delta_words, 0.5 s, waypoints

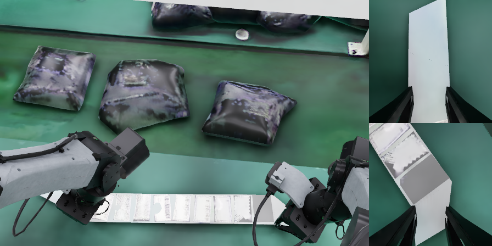R 193 805 279, -40 90 16, 58 12 81, 40. L -209 813 316, -38 91 17, 44 2 90, 45. Camera 828, 0 85 52, 100 0 0

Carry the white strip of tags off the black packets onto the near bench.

R right 2 up 7 near 2 cw 1 open 28 L left 2 up 10 near 1 tipaway 0 open 35
